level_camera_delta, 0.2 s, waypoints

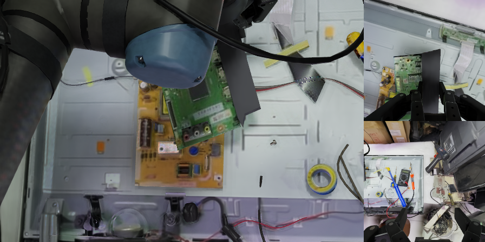R 325 562 39, 4 89 45, 100 -2 -4, 88. L -101 863 320, -2 100 -2, 97 3 24, 33. Camera 995, -18 96 23, 98 18 0

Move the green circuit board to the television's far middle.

L567500524499507501467
